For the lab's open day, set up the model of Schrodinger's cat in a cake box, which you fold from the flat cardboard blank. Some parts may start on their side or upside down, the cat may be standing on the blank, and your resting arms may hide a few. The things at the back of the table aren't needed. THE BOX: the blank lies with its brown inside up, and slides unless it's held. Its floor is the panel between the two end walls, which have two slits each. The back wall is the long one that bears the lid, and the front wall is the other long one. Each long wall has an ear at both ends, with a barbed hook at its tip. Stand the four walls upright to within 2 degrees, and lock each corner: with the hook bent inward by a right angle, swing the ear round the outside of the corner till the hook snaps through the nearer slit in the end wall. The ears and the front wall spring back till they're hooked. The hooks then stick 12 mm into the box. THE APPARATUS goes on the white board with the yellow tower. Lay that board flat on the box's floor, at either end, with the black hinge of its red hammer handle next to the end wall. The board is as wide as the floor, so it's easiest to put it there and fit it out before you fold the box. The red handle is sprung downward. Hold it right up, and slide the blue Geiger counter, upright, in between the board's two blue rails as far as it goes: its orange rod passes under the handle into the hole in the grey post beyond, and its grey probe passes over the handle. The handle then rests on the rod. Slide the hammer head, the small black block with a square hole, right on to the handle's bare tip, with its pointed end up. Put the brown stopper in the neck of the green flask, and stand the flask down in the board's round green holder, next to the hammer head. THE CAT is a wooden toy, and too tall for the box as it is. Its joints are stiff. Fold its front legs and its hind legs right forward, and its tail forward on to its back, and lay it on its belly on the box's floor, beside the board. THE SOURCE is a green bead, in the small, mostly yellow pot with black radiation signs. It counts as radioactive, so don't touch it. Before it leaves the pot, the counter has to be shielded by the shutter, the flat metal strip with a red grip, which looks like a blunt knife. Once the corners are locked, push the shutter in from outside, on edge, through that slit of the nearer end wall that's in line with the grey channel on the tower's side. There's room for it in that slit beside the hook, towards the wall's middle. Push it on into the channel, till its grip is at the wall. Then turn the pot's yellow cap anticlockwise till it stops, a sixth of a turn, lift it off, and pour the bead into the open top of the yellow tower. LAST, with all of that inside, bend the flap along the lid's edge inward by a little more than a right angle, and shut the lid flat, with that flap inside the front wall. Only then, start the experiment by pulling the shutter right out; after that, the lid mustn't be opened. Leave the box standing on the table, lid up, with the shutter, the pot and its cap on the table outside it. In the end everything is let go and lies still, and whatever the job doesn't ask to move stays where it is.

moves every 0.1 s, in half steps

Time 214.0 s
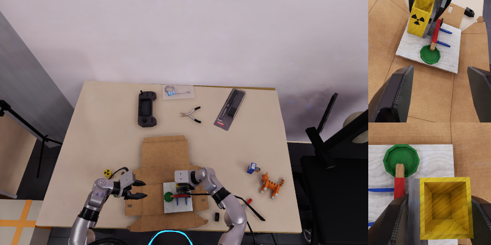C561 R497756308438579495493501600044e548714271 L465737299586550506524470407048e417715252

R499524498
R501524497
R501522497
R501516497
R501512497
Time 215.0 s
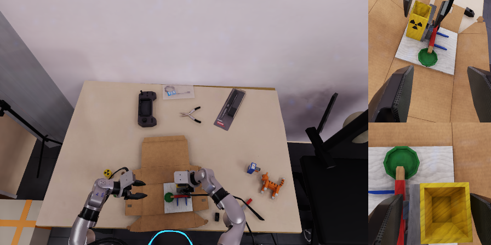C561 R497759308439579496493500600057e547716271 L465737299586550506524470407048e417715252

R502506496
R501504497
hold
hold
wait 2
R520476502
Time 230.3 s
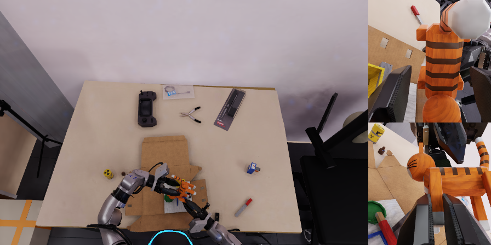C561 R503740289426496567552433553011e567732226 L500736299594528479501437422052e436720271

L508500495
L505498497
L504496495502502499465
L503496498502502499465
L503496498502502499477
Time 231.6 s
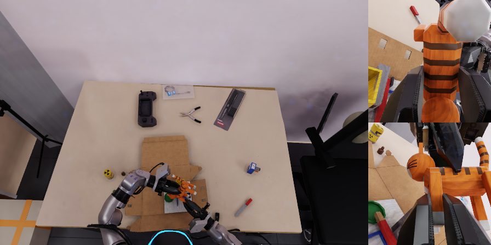C561 R503740289426495567552433553011e567732226 L501736298594528479501437422030e436721271

R499502498500500500514
R500500500500500500511
hold
hold
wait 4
R523502481
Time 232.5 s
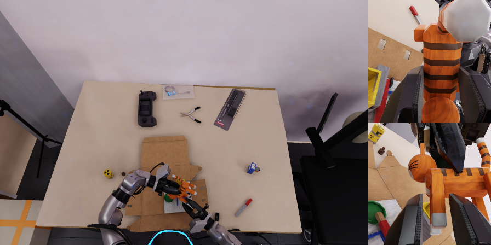C561 R504740289426496567552433554023e568731225 L501736298594528479501437422030e436721271

R544504461
R540498466
R543494485500508504500 L490506492510512505490
R551498499495516508500 L481510484521522511490
R566510515487526513500 L474520481529530517490
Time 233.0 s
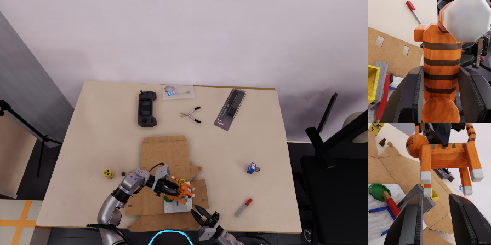C561 R513742283430497571556436553023e571724219 L499736297591531473496442418030e435719271

R572510535483534518500 L476520480532532518490
R575512545481538519523 L475522483532532518490
R575516545479540520523 L472520485532532518490
R578520546478540518513 L472520489532532518490
R578520546477540519500 L473520491532532518490
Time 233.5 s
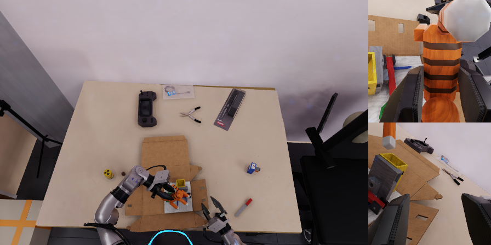C561 R528745291451500587576452543045e571724218 L493739293579548462480461410030e434716272

R578522546476540518500 L472520494532530518490
R578520546477540517500 L472520496532530518490
R580520545477540517500 L471520499532532518490
R580520545478540518500 L472520501533532519490e500472504
R579520543478540518500 L470520505533530519490e499468503
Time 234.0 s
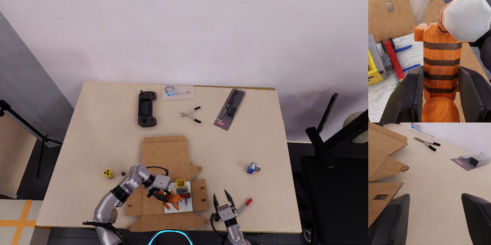C561 R543749301476511596592470526045e571724220 L488742291563566458461479410030e434712272

R580518542478542518500 L468522506531530519490
R580520542477542517500 L472524504529530517490
R580520542477542517500 L469520507531530519490
R580520542477540517500 L470518509532530518490
R581522539477540519500 L471516511532532518490
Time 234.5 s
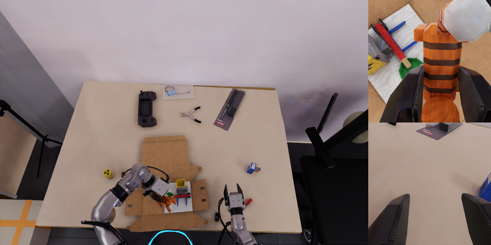C561 R558753310501525597599485503045e571725225 L482745292545580460443492419030e434708272

R583520538477540519500e494516532 L470518512532530518490e497470499
R583520538477542519500 L471516514532530518490e497466499
R584518537477542517500 L470520512531530516490
R583518535477542517500 L472522508528532515490
R582522534477540517500 L470520516532530518490
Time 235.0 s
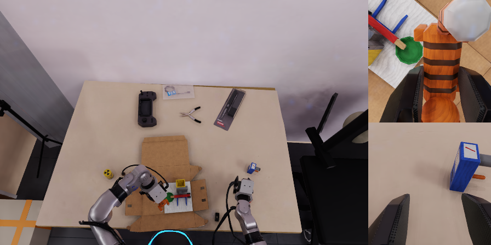C561 R572757319523542588597496477045e569728234 L476749293527592471425501434030e433704272

R582522534476540518500 L472516520534530517490
R558518518483528511500 L472514522534530517490e498476497
R534514502490516506500 L470514524534530517490e498474497
R516504495497506502500 L470518524532530518490
R510496501 L470522524531530519490
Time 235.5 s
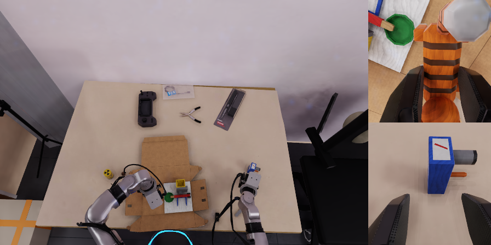C561 R580761322531552580593499464045e567728241 L471751296513598487412505452030e432701271

R508492502 L471516530532532518490
R508490502 L471512532534532517490
R507490503 L470512535534530517490
R505492504 L471512537534530517490
R504494502 L475516532528526515490
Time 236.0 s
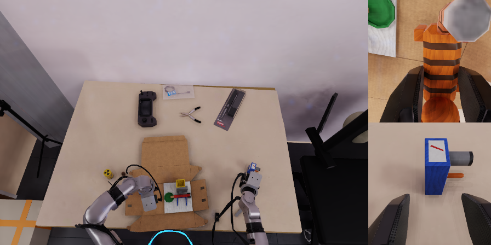C561 R581760322532552579593499463045e567728242 L466754302501600510403503478030e431700270

R503496501 L479520523525522513490
L485526502515512509490
L493528488509506506490
L499530479
L501534476
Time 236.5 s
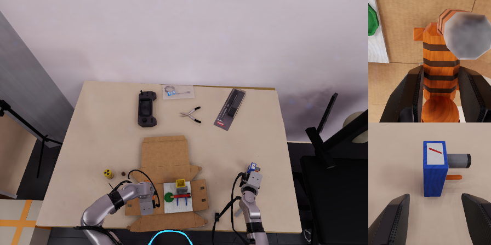C561 R581760322532552579593499462045e567728242 L464758301498598518401500487030e429701268

L503536467493498500490
L502532468487498499490
L500530467475498497490
L502536461462498496490
L501530471467500497490
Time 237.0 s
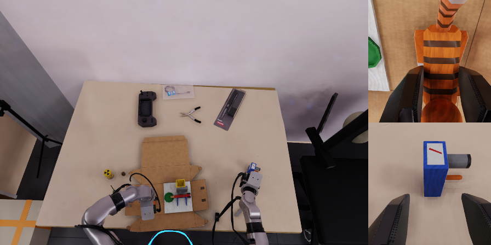C561 R581760322532552579593499463045e567728242 L466763294500600504401500487030e429704269

L499528479467498497490
L498526485465498496490
L496524490470496497490
L495522492467496497490
L494526490460498497490
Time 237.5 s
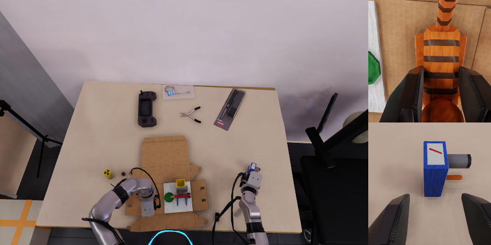C561 R581760322532552579593499463045e567728242 L466766292503599483401501487030e434707273

L494528487452498495490
L493528485449498494490
L493524485465496496490
L490518487483496499490
L486510492508496505490
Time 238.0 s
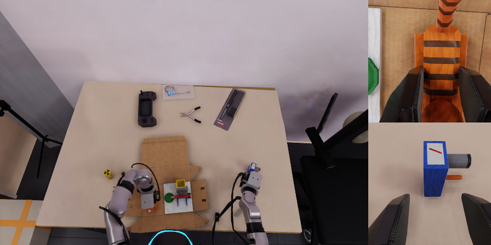C561 R581760322532552579593499463045e567728242 L467768291509592462401503485030e443713277

L490506495524498508490
L488506496522502512514e468462490
L492508498512502511509e491480496
L496510500503500505506
L492508503
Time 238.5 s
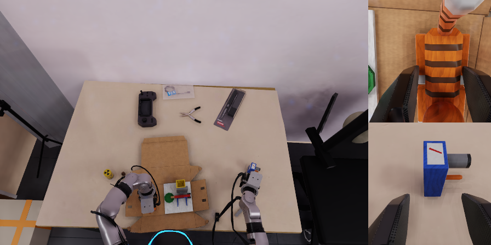C561 R581760322532552579593499463045e567728242 L466768290505595470401501486039e438708275

L492506503
L492504503
L495504503
L497502502
hold
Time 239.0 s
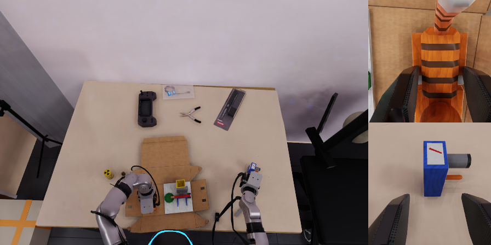C561 R581760322532552579593499463045e567728242 L465769290504596471401500486039e438707275

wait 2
L500468500506498501500
L501436497511498503500
L505434490521500503500
L512456481528502504500
L511474479536502506500
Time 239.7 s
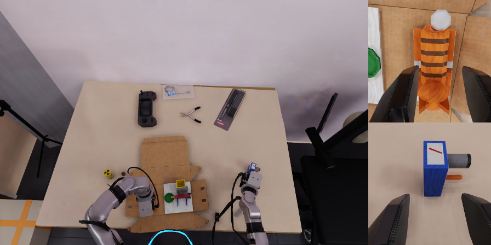C561 R581760322532552579593499463045e567728242 L464759290501599485401499484039e432700270

L513476483541502505500
L514478484543502504500
L513478487544502506500
L512484493530502503500
L508490497517502501500
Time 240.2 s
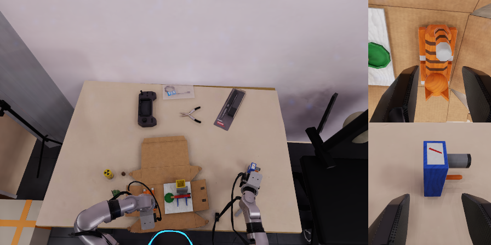C561 R581760322532552579593499463045e567728242 L466755286498599511401499484039e427695265

L504496502
L502498503
L504498502
L503498501
hold
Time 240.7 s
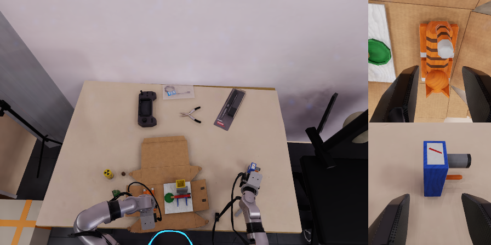C561 R581760322532552579593499463045e567728242 L466755286498599513401500484039e427695265

hold
hold
hold
L501506487497500499481
L503510475497500499481
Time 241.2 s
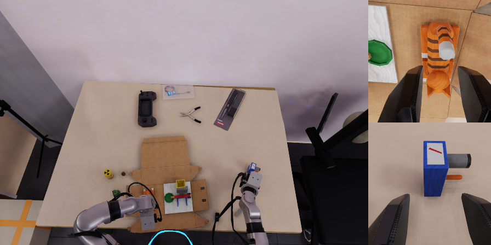C561 R581760322532552579593499463045e567728242 L467755286498599513401500485027e426695265

L503514467498500501488
L501516464
L499514475
L499508487
L497504495498498501480
